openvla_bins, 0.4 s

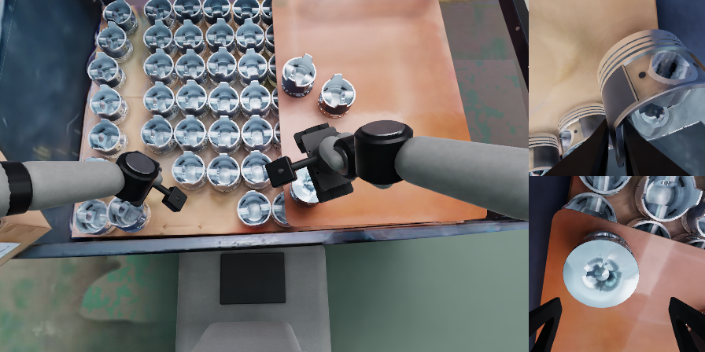R 100 -10 611, -11 25 96, -33 -92 20, 88. L -312 42 714, -51 40 76, -28 76 -59, 11. Camera 810, 2 -23 -97

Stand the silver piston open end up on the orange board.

92 112 131 133 65 174 255 155 94 97 137 122 105 0
